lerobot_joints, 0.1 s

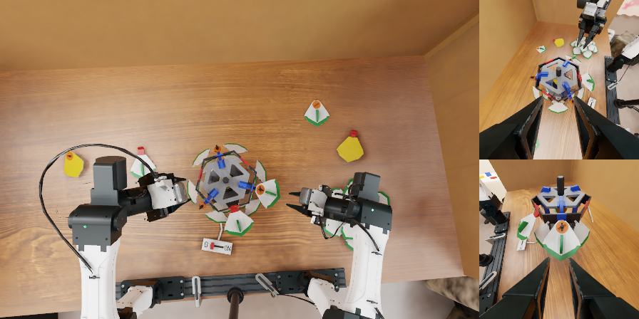R joints -17 85 68 -77 -59 -91, 266 -185 220, 24 83 -50, 95 -30 -4, 26. L joints -6 90 103 -83 47 63, 300 97 330, 18 -74 -65, -97 -23 0, 44. Camera 271 -28 1115, 12 -2 -99, -4 -100 1
{"right_j1.pos": -17.5, "right_j2.pos": 85.2, "right_j3.pos": 67.9, "right_j4.pos": -77.4, "right_j5.pos": -59.2, "right_j6.pos": -91.2, "right_grip.pos": 27, "left_j1.pos": -6.1, "left_j2.pos": 90.5, "left_j3.pos": 103.2, "left_j4.pos": -83.0, "left_j5.pos": 47.0, "left_j6.pos": 63.2, "left_grip.pos": 45}

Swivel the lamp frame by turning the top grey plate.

{"right_j1.pos": -18.2, "right_j2.pos": 85.2, "right_j3.pos": 68.4, "right_j4.pos": -77.8, "right_j5.pos": -61.9, "right_j6.pos": -92.3, "right_grip.pos": 27, "left_j1.pos": -6.1, "left_j2.pos": 90.5, "left_j3.pos": 103.2, "left_j4.pos": -83.0, "left_j5.pos": 47.0, "left_j6.pos": 63.2, "left_grip.pos": 45}
